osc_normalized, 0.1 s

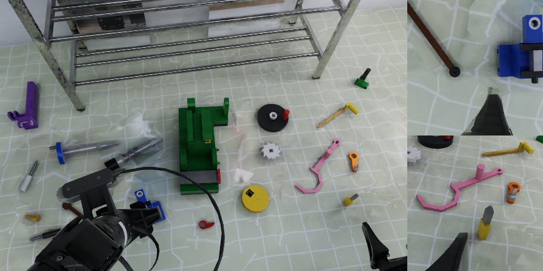R 169 -308 105, 90 -4 -44, 4 -98 17, 100. L 238 179 120, 36 -1 -93, 22 -97 9, 53. Camera 92 59 676, 47 -7 -88, -14 -99 0

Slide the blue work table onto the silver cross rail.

[0.000, 0.000, 0.000, 0.000, 0.000, 0.000, -0.99, 0.031, -0.034, -0.096, 0.038, 0.018, 0.024, -0.03]
